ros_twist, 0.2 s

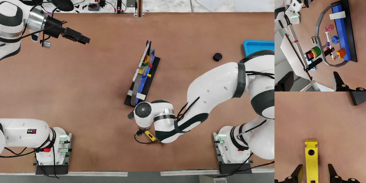R 56 -20 36, -8 -8 -99, 70 -72 0, 45. L 403 267 420, -5 -82 -57, 47 48 -74, 70. Camera -88 36 1046, 36 0 -93, -1 -100 0

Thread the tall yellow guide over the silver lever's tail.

right_twist: {linear: {x: -0.001, y: -0.002, z: -0.020}, angular: {x: 0.00, y: 0.00, z: 0.00}}
right_gripper: {position: 0.046}
left_twist: {linear: {x: 0.000, y: 0.000, z: 0.000}, angular: {x: 0.00, y: 0.00, z: 0.00}}
left_gripper: {position: 0.070}
